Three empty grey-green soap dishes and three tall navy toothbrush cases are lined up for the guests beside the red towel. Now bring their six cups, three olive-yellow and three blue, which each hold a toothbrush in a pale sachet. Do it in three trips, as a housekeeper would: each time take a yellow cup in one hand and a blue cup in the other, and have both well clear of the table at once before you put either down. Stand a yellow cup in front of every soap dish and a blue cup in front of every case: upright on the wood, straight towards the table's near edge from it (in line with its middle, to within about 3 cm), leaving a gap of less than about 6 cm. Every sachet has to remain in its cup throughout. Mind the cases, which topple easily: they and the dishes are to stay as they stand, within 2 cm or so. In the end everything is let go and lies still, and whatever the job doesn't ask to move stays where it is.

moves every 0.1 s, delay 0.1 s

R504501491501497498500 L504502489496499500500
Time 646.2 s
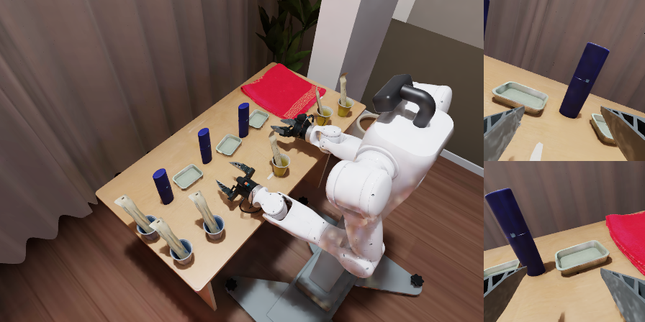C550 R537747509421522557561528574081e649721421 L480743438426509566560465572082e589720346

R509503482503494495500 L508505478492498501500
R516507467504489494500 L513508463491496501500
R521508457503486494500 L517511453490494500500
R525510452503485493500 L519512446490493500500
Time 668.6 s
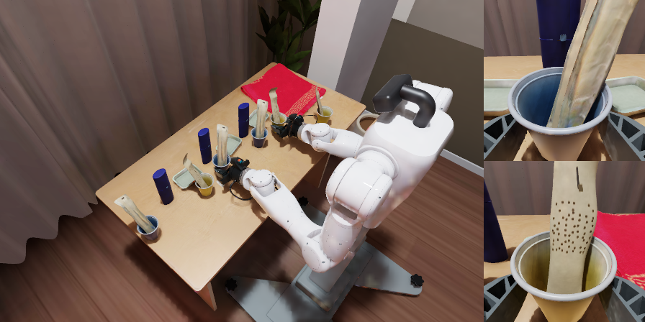C550 R537755518435534568572500569058e650722440 L475756457433534566570500571062e562723349

R499504500 L499502502
hold
hold
hold
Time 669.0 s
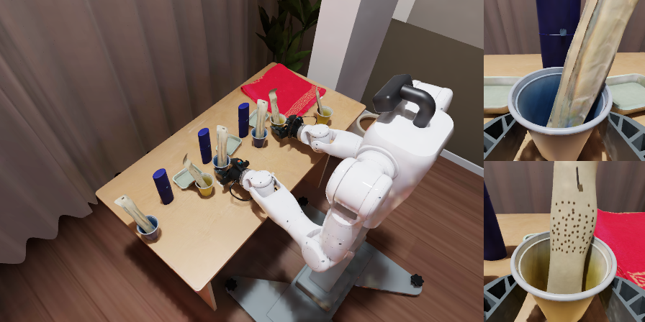C550 R537756518435534568572500569058e650722440 L475757457433534566570500571062e562723350

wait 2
R499501499499500500524 L500499500500501500521
R499501499499500500524 L500500500500501500521
R500500500500500500516 L499500499500500500514
hold
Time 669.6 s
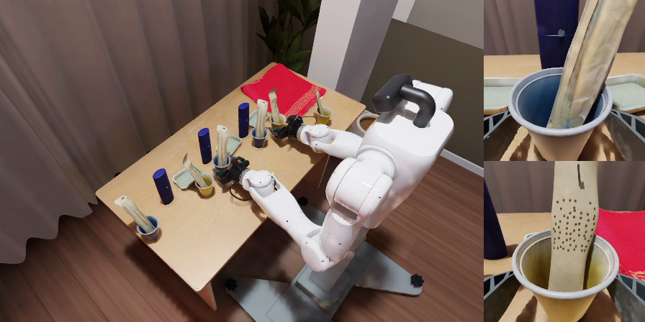C550 R537756518435535568572500569079e650722440 L475757458433534566571500571080e562723350

hold
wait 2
R505499495 L508500489
R510499490 L517499479
R518499485500502500500 L522502463500499500500
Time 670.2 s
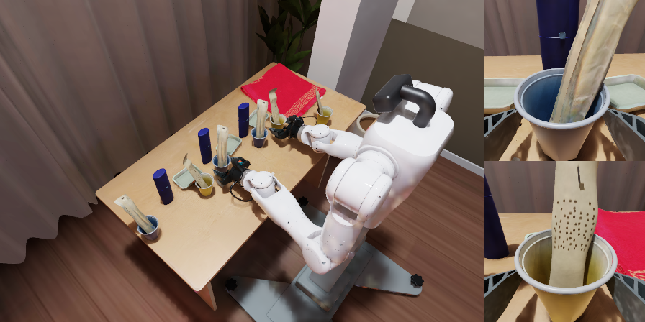C550 R538756517435534568572500569080e651722439 L477756455433534567571500571081e564723347

R523500481 L522503452500498500500
R528501481499504500500 L512505444
R532501484499506500500 L502504443
R537500488499508500500 L485502442
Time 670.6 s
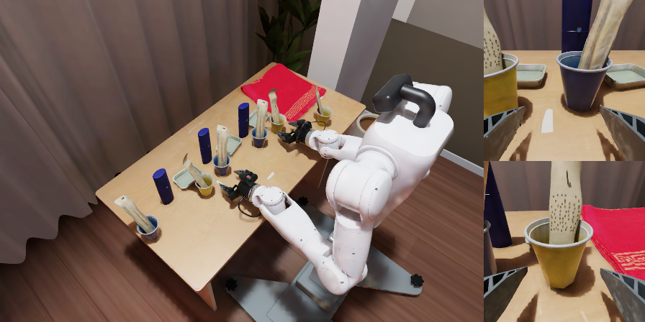C550 R547756510438534570575500566080e659720432 L483756437432533566569499572081e571719332

R542499491500510500500 L474501442
R545499495500511500500 L463499444
R545500498499511499500 L458499446
R546499500499512499500 L454499447498501500500
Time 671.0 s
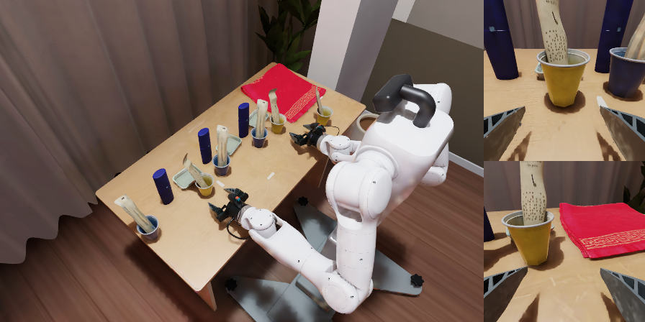C550 R564755508448534578583500555080e667715423 L471756415433533566570499572081e569712319

R545498501499513500500 L453498447
R544499501499512500500 L452497447499501501500
R542499501500511500500 L453498448
R539499501500511500500 L452498449
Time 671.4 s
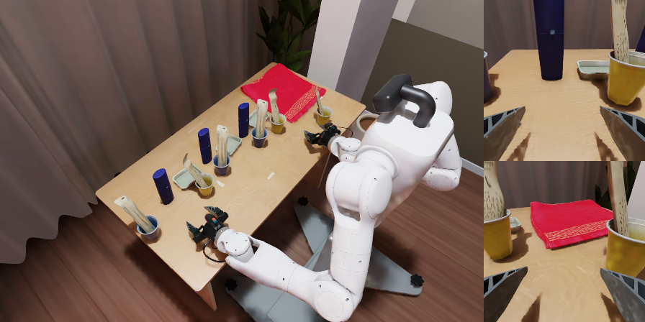C550 R581754508462534586591501540080e672711415 L453755394435534568572499570081e560707313

R535499500499510500500 L453497452499500500500
R529498501499508500500 L459497458499501500500
R526499501500507500500 L463496463
R522499501500506500500 L472498472
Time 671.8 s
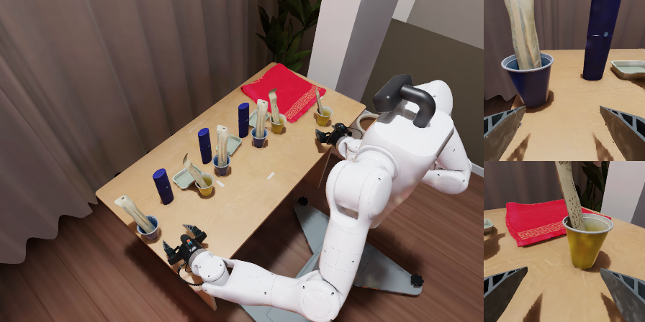C550 R594753509473535590596501529080e675707410 L436754376436534569573499569081e550703312

R519500500500505499500 L478498479
R511499501500503500500 L489499489
R504499501 L497500497
hold
